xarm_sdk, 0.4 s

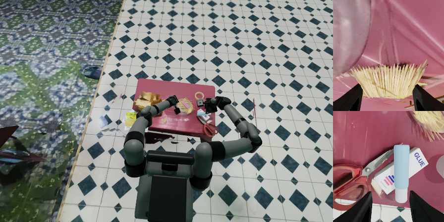R 462 -256 137, -2 21 -98, 99 12 1, 40. L 575 24 16, 33 27 -90, -61 79 2, 54. Camera -152 16 1259, 47 1 -88, 6 -100 2
right.set_servo_cartesian([462.4, -256.4, 137.3, 179.6, -11.9, 96.9])
right.set_gripper_position(374)
left.set_servo_cartesian([575.1, 23.9, 16.2, 178.9, 25.3, -142.8])
left.set_gripper_position(508)

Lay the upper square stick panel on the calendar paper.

right.set_servo_cartesian([462.5, -256.4, 137.3, 179.6, -12.0, 97.0])
right.set_gripper_position(381)
left.set_servo_cartesian([574.7, 24.0, 30.6, 179.7, 25.1, -142.5])
left.set_gripper_position(460)
